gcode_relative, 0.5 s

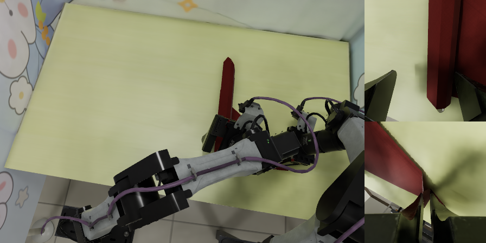R 270 -257 15, -4 47 -88, 4 -88 -48, 9. L 288 -73 52, 56 34 -76, 4 -92 -39, 87. Camera 88 -3 802, 30 6 -95, 18 -98 0

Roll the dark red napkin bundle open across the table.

T1 G91 G1 X0.0 Y0.4 Z0.0 A0.0 B0.1 C0.3 S0.0
T2 G91 G1 X0.5 Y3.9 Z-0.6 A0.4 B0.4 C-0.1 S87.0
